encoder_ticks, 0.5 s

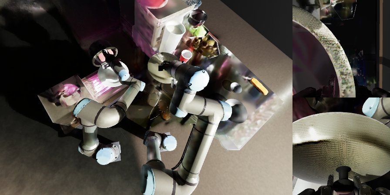R joints 67 -116 84 -101 -75 -16, 440 -212 643, 71 0 -70, 0 100 0, 35. L joints 56 -57 86 -213 -28 94, 778 178 447, 87 49 4, -4 -2 100, 28. Camera 75 16 1185, 32 -14 -94, -17 -98 9
2815,725,3001,900,1198,1872,35,2687,1395,3027,-375,1735,3118,28

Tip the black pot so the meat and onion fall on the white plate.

2815,725,3001,900,1198,1872,0,2660,1449,3006,-636,1741,3326,0
